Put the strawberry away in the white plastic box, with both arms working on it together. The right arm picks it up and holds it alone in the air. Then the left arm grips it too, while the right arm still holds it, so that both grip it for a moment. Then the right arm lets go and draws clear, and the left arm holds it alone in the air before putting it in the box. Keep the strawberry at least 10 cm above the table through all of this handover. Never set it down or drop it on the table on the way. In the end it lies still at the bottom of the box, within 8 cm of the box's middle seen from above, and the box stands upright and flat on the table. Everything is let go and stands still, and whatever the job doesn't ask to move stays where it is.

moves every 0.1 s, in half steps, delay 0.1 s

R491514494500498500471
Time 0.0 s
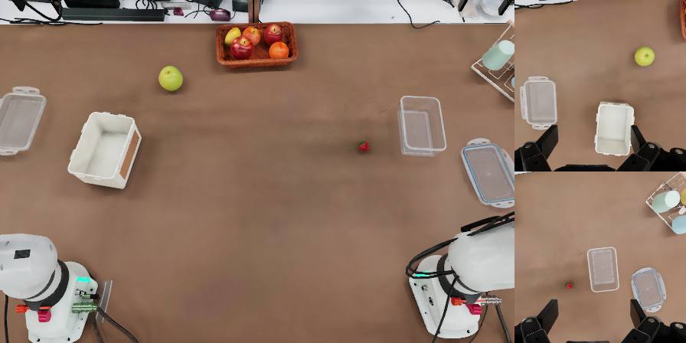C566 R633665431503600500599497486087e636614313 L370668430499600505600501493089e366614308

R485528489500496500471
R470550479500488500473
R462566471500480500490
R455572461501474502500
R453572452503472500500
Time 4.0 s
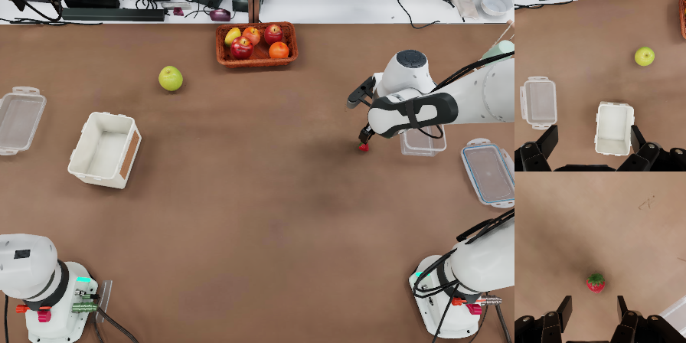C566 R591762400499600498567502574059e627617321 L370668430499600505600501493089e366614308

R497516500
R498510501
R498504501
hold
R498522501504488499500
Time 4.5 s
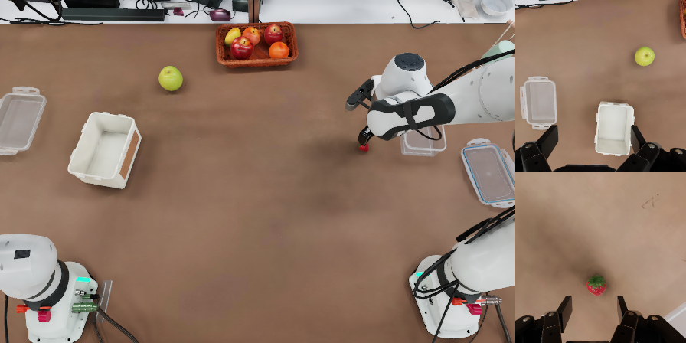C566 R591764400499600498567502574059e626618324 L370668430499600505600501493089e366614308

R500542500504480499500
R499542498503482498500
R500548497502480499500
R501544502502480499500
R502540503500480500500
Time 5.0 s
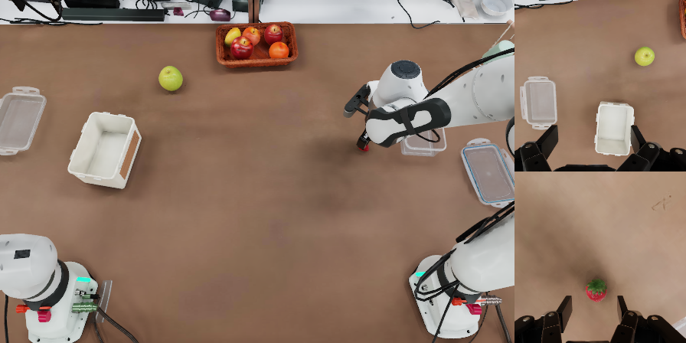C566 R591770400500600500560500580059e625620327 L370668430499600505600501493089e366614308

R504532505500484500500
R505526506502490499500
R506522508502494499500
R506520508
R504516509
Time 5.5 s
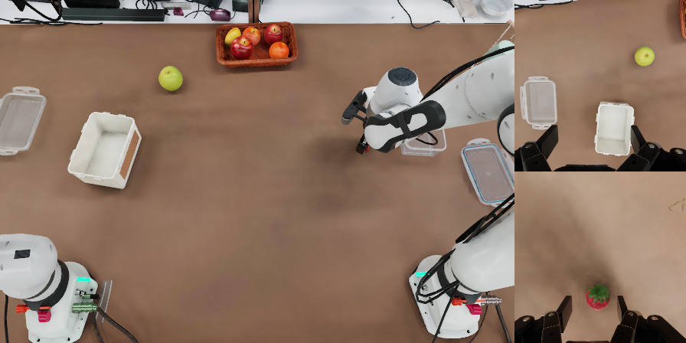C566 R591776399500600499555501583059e625622331 L370668430499600505600501493089e366614308

R504516509
R503518510
R503514510
R503512510
R501508512502498499495
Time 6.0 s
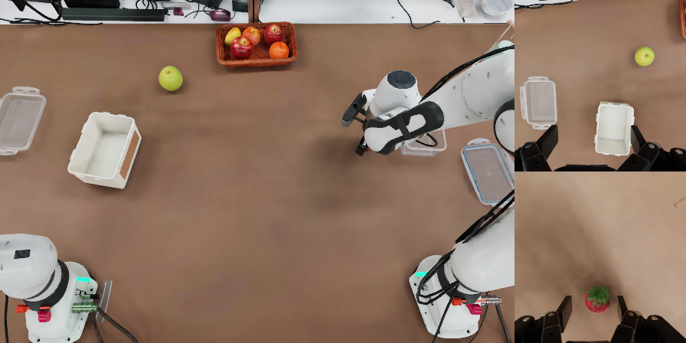C566 R591778399499600499555501584059e624623333 L370668430499600505600501493089e366614308

R501506512502498499495
R501504512502498499492
R501504509
R501504509502498499493
R501504509
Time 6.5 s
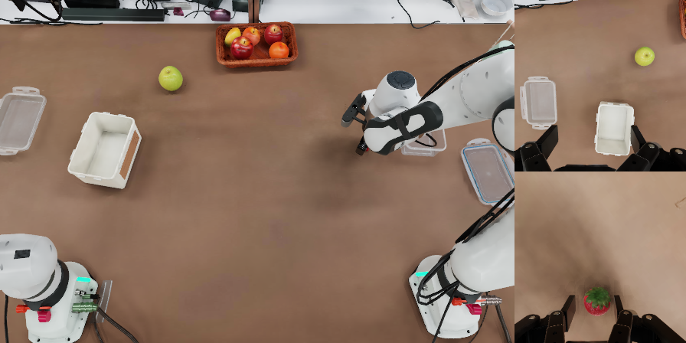C566 R591778399499600499555501584051e624623333 L370668430499600505600501493089e366614308

R501504509502498499460
R499502506502498499460
R500502503500500500460
R500500500500500500470
R499502498500500500472
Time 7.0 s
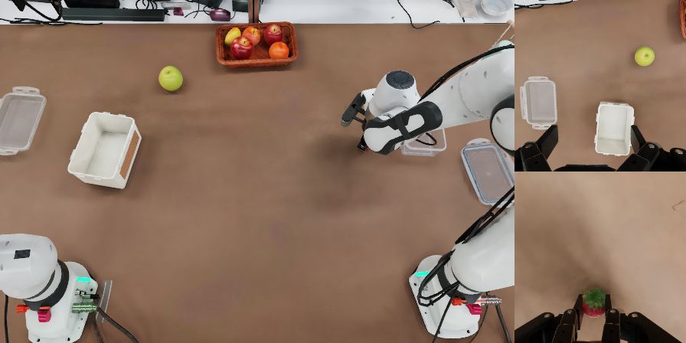C566 R591779400500600500554500584028e624624334 L370668430499600505600501493089e366614308

R500502497500500500472
R500502497500500500472
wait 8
R500484497 L512504496502502499472
R499466498 L525510494503502498472
R496438498 L546518489509510491473
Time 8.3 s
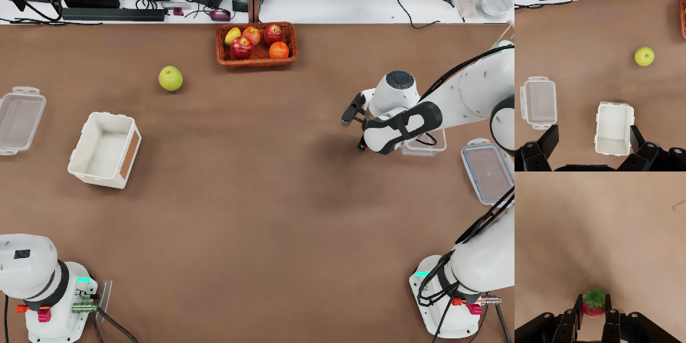C566 R591779400500600500554500584028e624623332 L371668430500600505600501493065e367614306

R494410499 L564524483514516485490
R489384498 L573524475518522480500
R483366497 L573522465521526478500
R478362494491508509490 L570520460524528478500
R474366492485512516490 L570522457524528478500
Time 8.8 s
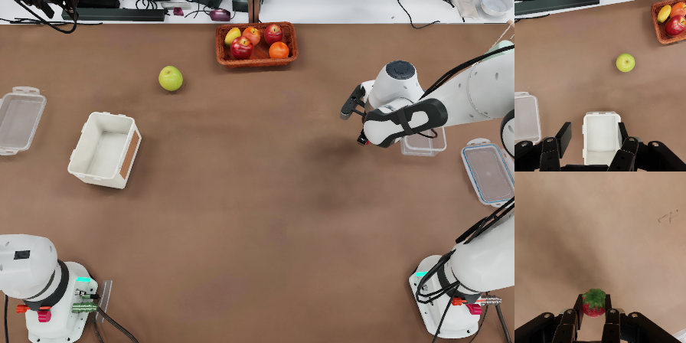C566 R588766402501600500554500584028e625620327 L383673431512598514598491481061e367612301

R468374493479514522490 L570524457524526478500
R465380496476516528490 L570524460525526477500
R456386497475516530490 L569524462525526477500
R447390499475516533490 L567522464525526477500
R437392498476516535490 L567522464524526478500
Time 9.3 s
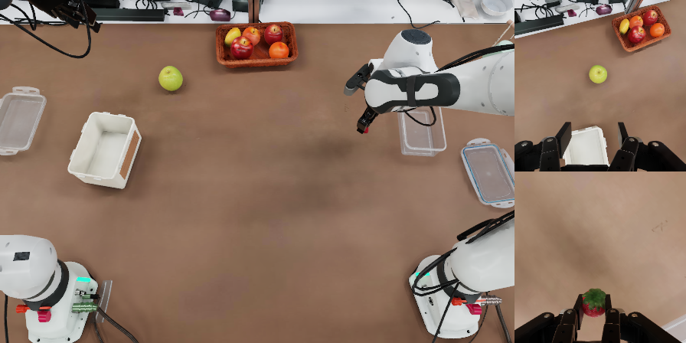C566 R582749402487598488563518576028e627616319 L397678427529593524591481463061e368611290

R430392499476516535490 L566520465525526477500
R424394498477516536490 L567520466525526477500
R420396499477518536490 L567518466525526477500
R414400500477518536490 L567518466525526477500
R412404502477518536490 L565516468525526477500
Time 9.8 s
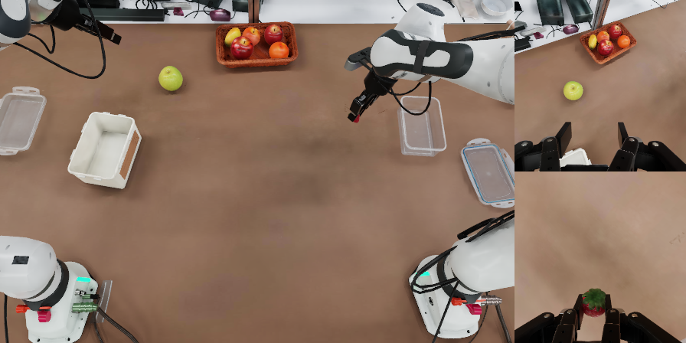C566 R571735403468592478567539564028e628616319 L410683424547583530580475445061e367610285

R407408505477520536490 L565516468526526478500
R403414509477520536490 L565514470526526478500
R399420511478520538490 L567514469525524477500
R395422512478520538490 L566512472524524478500
R395424512478520538490 L566512472524524478500
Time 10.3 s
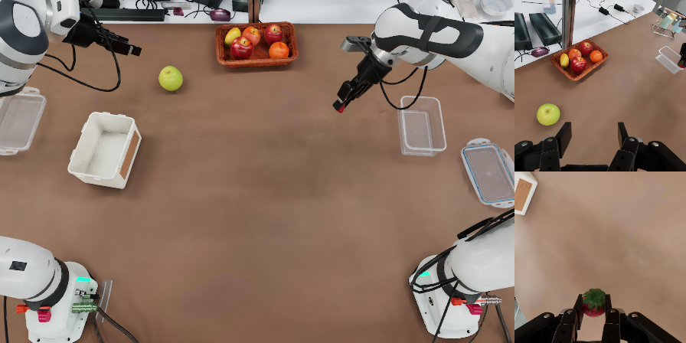C566 R555723405447581473565559548028e628617321 L425687420565569532564473428061e366610284

R393424513478520538490 L567514476525524477500
R393424513480520537490 L568516481525524477500
R392426514481520538490 L567520484525524480500
R392426514481520538490 L568522488525524480500
R390428515482520540490 L572520490524526478500
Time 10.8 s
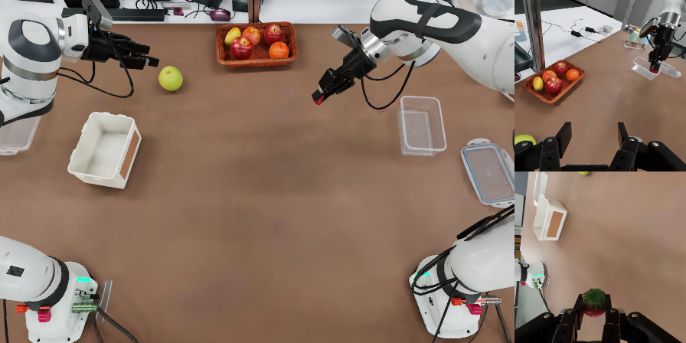C566 R540717406432568473560573533028e626618324 L437690416577556530550477416061e366611286

R390432518484520539490 L573520489522526476500
R389434521485520538490 L572518490522526476500
R388436522487522537490 L573516492522526476500
R385436522488522538490 L575514495524526475500
R385438522488522538490 L576510499524526475500
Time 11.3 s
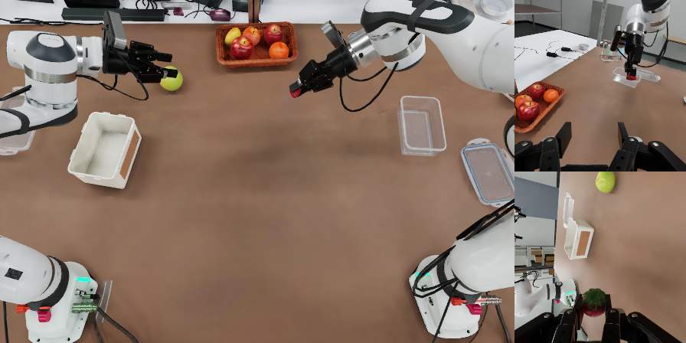C566 R521711408416550479548586516028e624621329 L451695412589539521530484406061e368612295

R385440519491520539490 L577510504524526475500
R386442520494518539490 L577510508524526475500
R386444523495518541490 L579510510526524474500
R415448522498514531490 L558504512519516482500
R421452520499512530490 L554504513515514484500
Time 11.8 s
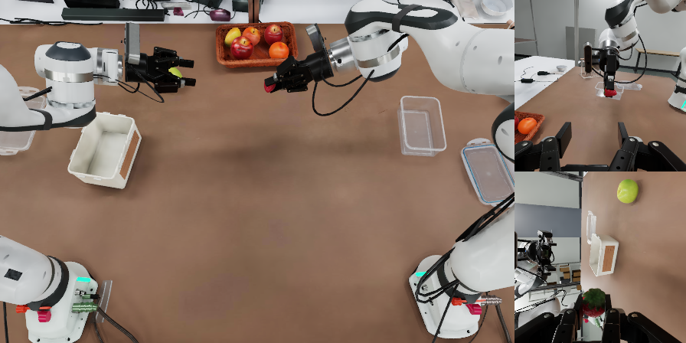C566 R505709409408536485536593505028e621624332 L462699411596526512514492401061e372614305

R425448522499512530490 L551498513514512485500
R426446521501514532490 L551494510515512484500
R440450519503510525490 L539494509512508486500
R446452517504508522490 L537496510509506491500
R451452518504508519490 L534496510505502494500
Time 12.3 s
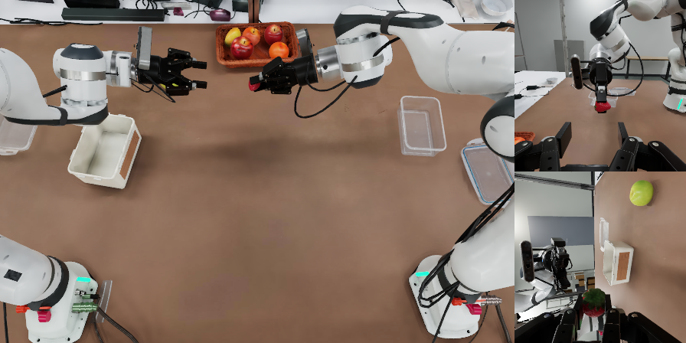C566 R496709410404527489527596500028e618626336 L469700411598520506507498400061e375616312

R452450520504508519490 L533492508505502494500
R456450517506506518490 L532492507505500494500
R457450516506506518490 L527494507504500495500
R457450516506506518490 L526494508
R460452516506506518490 L526496508
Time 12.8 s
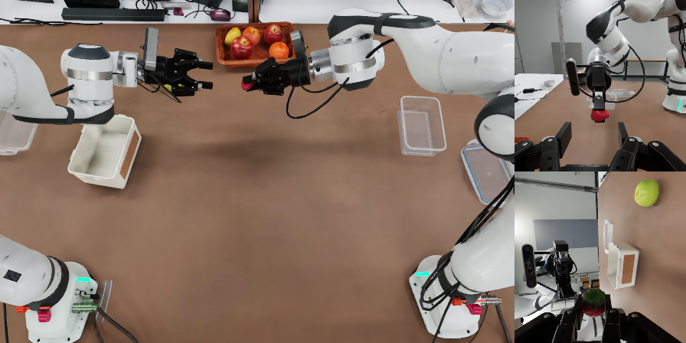C566 R492709410403524491524597499028e617628338 L473700411598519505506498400061e377617314

R460452516505506516490 L527496510
R466452517506506515490 L523496511
R472450515506504515490 L518496512
R476448515508504514490 L514496512
R479448515506504515490 L511496512
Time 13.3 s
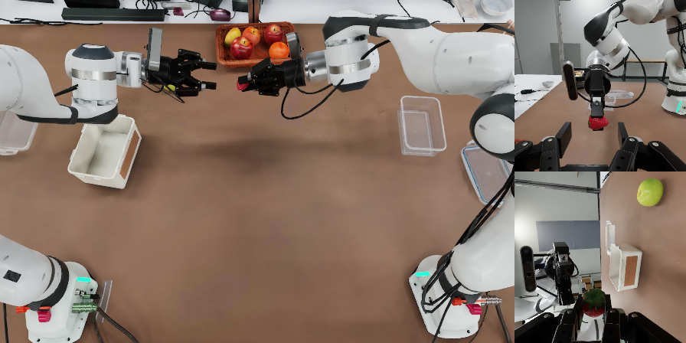C566 R489709411403523492523597499028e616629339 L475700411598518505505498400061e377617314

R481448514505504514490 L510498507
R481448514505504514490 L506498505
R484456512505504511490
R491470509503502508490
R498484504
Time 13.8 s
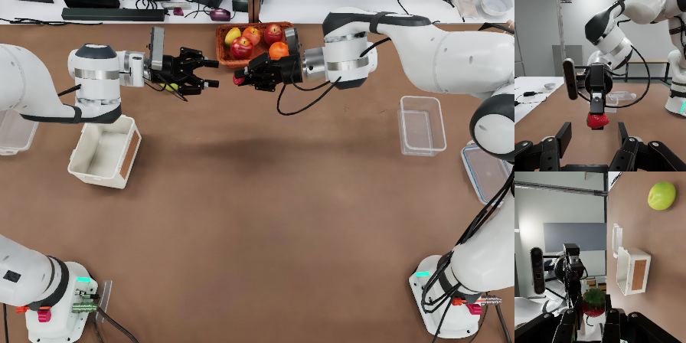C566 R486703412402518494518598501028e615629339 L476700412598517506506499400061e378618315

R504494502
R504498499
R504500499
R505500496
R502500496
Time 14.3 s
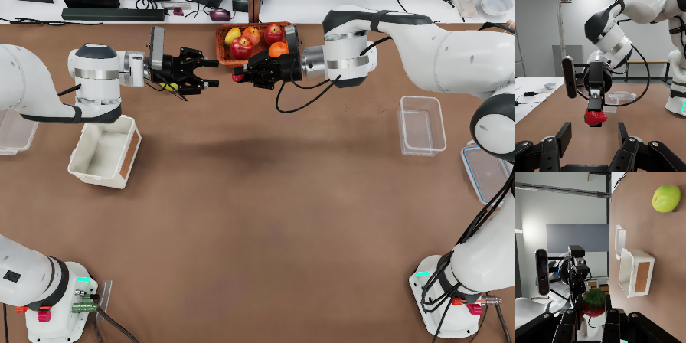C566 R487703413402517495517598501028e616629339 L476700412598517506506499400061e378618315

R502502496
R501502494 L518506502
R502502496 L540510504
R502502496 L540510504
R503502498 L548512505
L546512509
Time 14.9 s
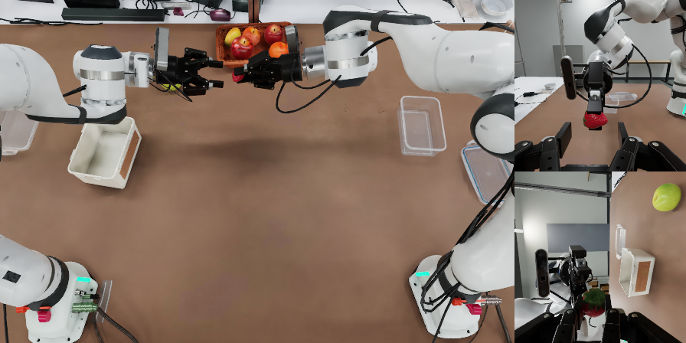C566 R487703413402517494517599500028e616629339 L481701412598517506506499400061e379619316

L541512510
L534510510
L530508508
L526506506
L524504505
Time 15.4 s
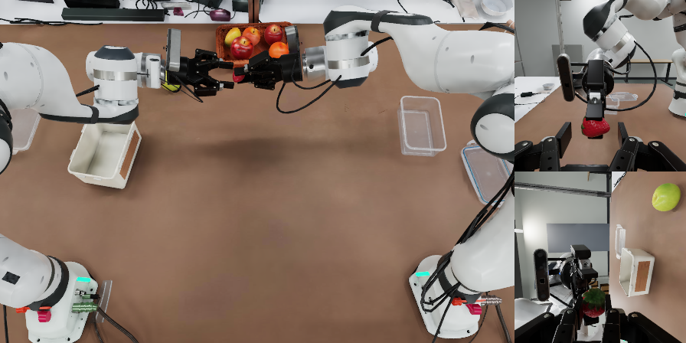C566 R487703413402517494517599500028e616629339 L487702413598517506506499400061e382620319

L520504503
L520502503
L520504503
L517502503
L514502502
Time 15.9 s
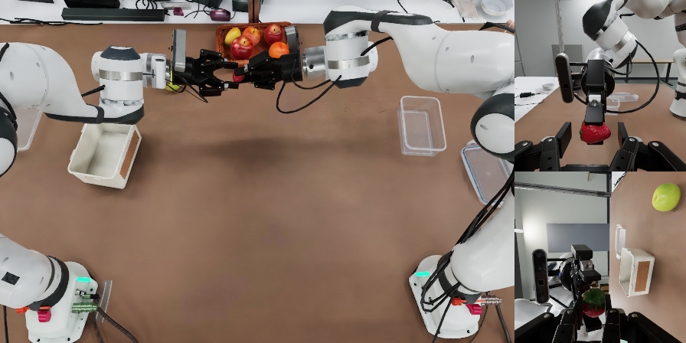C566 R487703413402517494517599500028e616629339 L489703413598517506506499400061e383621320

L510502503
L508502504
L507502503502500499494
L507502503502500499494
L506502501500500500492
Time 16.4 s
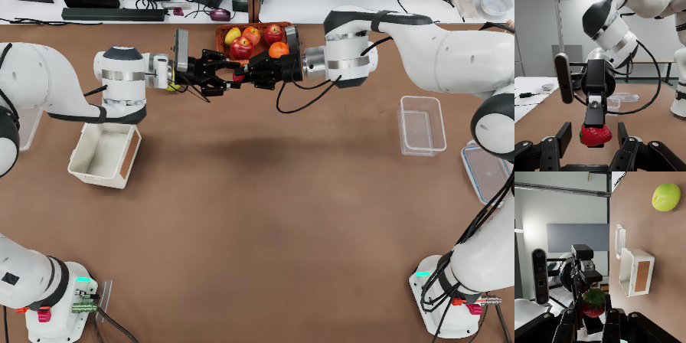C566 R487703413402517494517599500028e616629339 L490703414598517506506499400055e383621320

L506500501
L503500500500500500460
L503500500500500500460
L500500500500500500460
R496498495 L498500501500500500465
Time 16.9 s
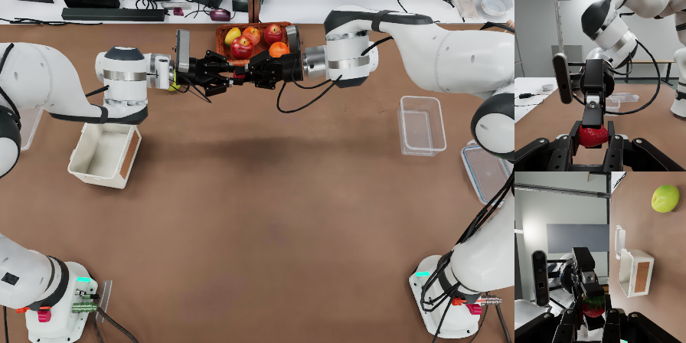C566 R487703413402517494517599501028e616629339 L491703413598517506506500400033e384622320

R495498494 L498500501500500500467
R495498494 L498500501500500500467
R495498494 L498500501500500500467
R495498494
R495498494
R495498494
R495498494
R495498494
R495498494
R495498494
R496498495
R496498495
R495498494
R495498494
R495498494
R496498495500500500532
R495498494500500500532
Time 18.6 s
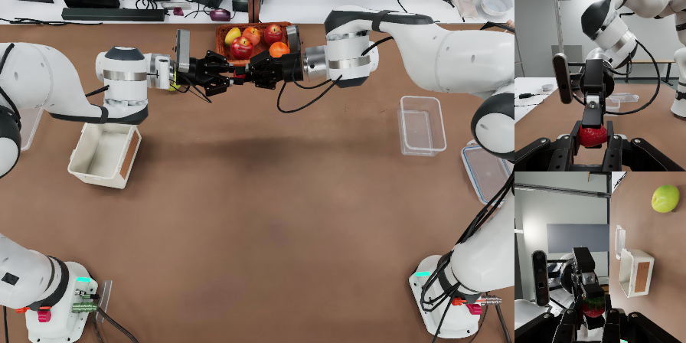C566 R487703413402517494517599501033e616629339 L491703413598517506506500400033e384622320

R495498494500500500532
R500500500500500500522
R509506513502502499509
R515508521
R515508521
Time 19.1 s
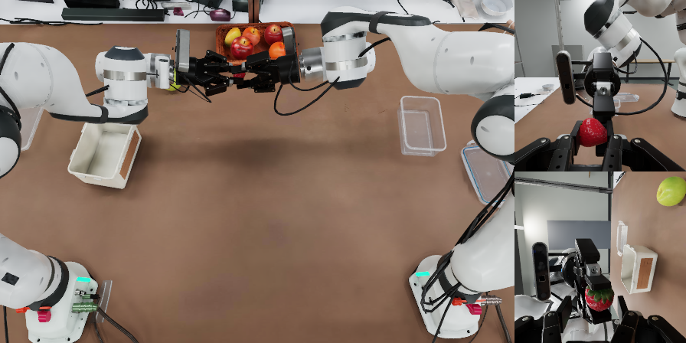C566 R486702411402517493517599501060e616629338 L491703414598517506506500400033e384622320

R511506515
R506504508
hold
hold
hold
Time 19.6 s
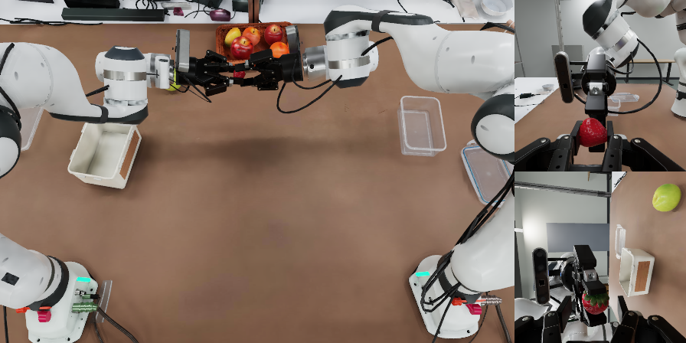C566 R487703413402517494517599501060e617628338 L491703414598517506506500400033e384622321

R521498502
R546492502
R568488502 L482498498
R586480500 L465496496
R587480494 L436498490501502512490
R583480489 L415500478501506522490
R570484484 L399502462501508532490
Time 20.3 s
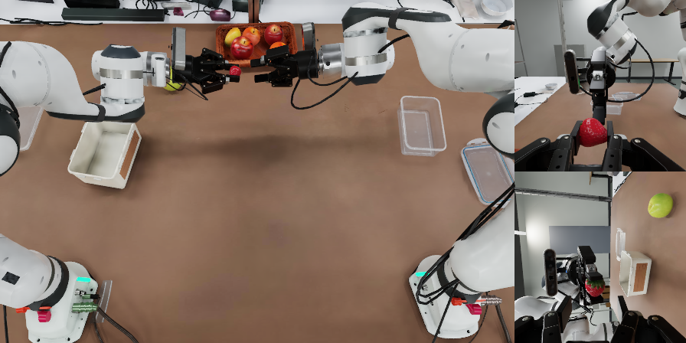C566 R501701416401516496516599501060e621625336 L484704416597521506506502400033e381620319

R559486482 L390500454499506536490
R544490483 L388502448499506540490
R538490485 L390506444498504541490
R531492485 L391510445498504541490
R528492487 L391514445498504541490
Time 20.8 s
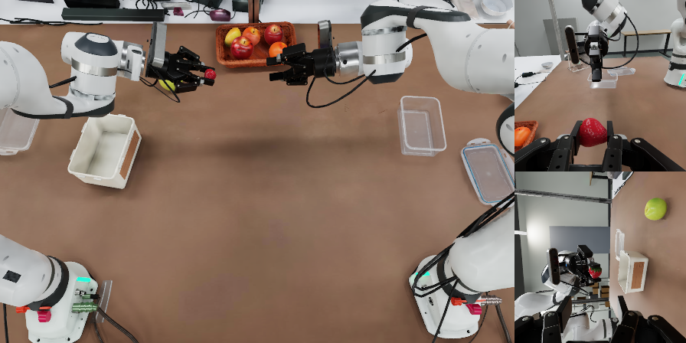C566 R508699415401516496516599501060e624623332 L468706413591541504502504400033e376616311

R525492487 L393518447499504543490
R526492488 L391520448499504543490
R523492488 L392520450499504543490
R523492488 L392520450498502541490
R523492488 L392520450499502543490
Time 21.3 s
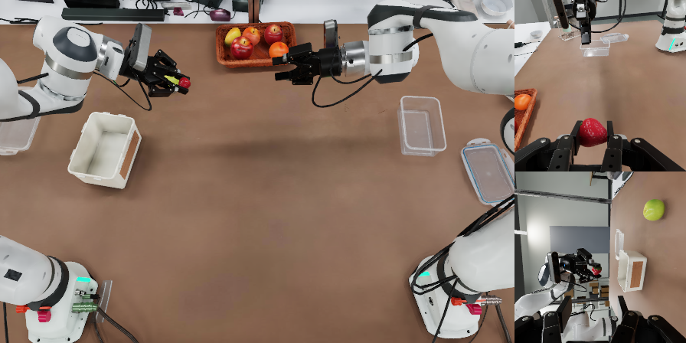C566 R512699416401516496516599501060e625622331 L448710407577564501497505400033e371613302

R521492488 L392522450499502543490
R519490489 L393524451500502542490
R518492487 L393524451500502542490
R516492488 L394526453500500542490
R515492487 L394526453502500540490
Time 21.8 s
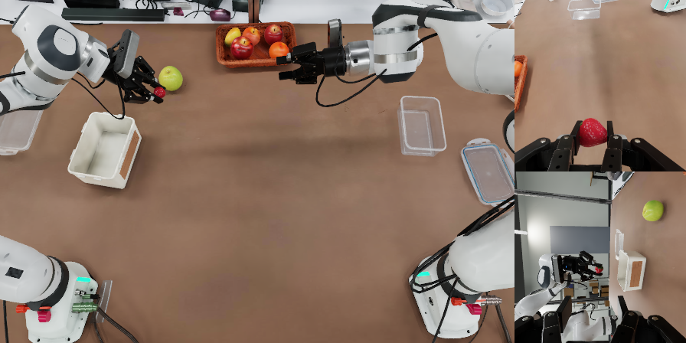C566 R514699416401516496516599502060e626621330 L430716402559581499493504400033e368611295

R512492489 L397528453503500542490
R509492489 L398528451503502542490
R508494487 L399530452503502542490
R508494487 L400530454503502542490
R508494487 L400532457504500544490
